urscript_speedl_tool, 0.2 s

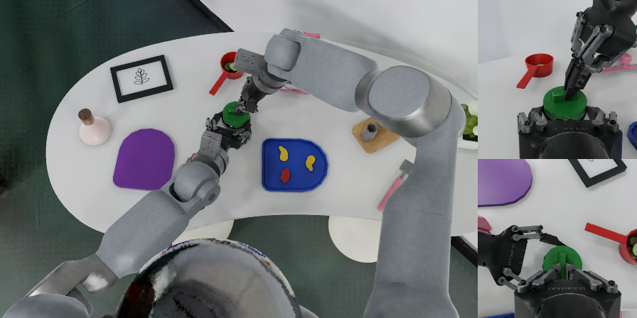R -5 1096 595, -36 93 7, 18 -1 98, 10. L -8 1130 596, 29 49 82, 95 0 -33, 74. Camera 1143, 0 92 39, 100 0 0

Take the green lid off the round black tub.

speedl(in_tool([0.000, 0.002, 0.004, 0.23, 0.03, -0.50]), a=5) # right
rq_move(255) # right
speedl(in_tool([0.005, 0.002, -0.001, 0.00, 0.00, 0.00]), a=5) # left
rq_move(171) # left
